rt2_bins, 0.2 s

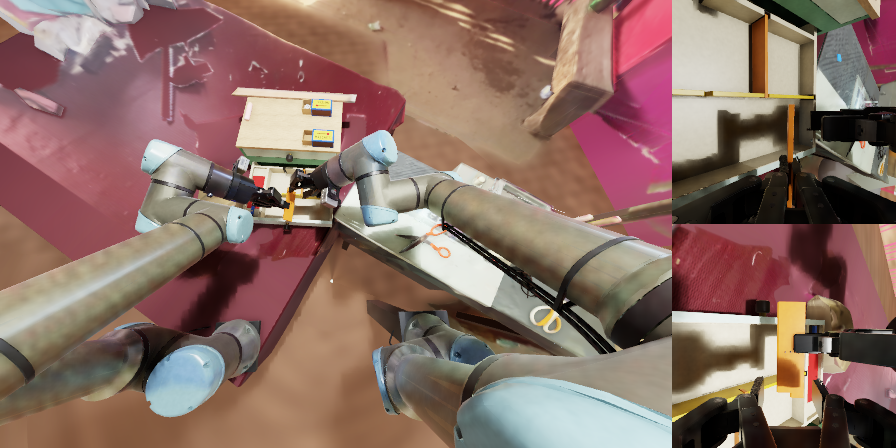R 460 100 133, 5 71 -71, 5 70 71, 50. L 420 143 120, -5 -70 -71, -7 -71 71, 5. Camera 180 -2 680, 30 -3 -95, -3 -100 2

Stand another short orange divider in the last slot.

0 148 89 137 128 128 128 110 135 130 128 138 100 96 254
